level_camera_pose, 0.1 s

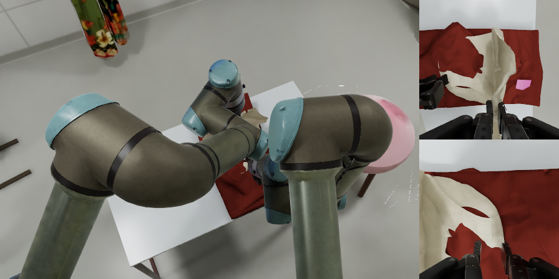R 138 1220 474, -16 91 38, 36 41 -84, 30. L 87 1064 583, 17 97 16, -30 -10 95, 9. Camera 1335, 0 91 42, 100 0 0
R535805368484591538536541416030 L522766396517597516470490595009

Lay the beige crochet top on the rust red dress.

R536801368484591538536542417030 L523767394515597520470486594000
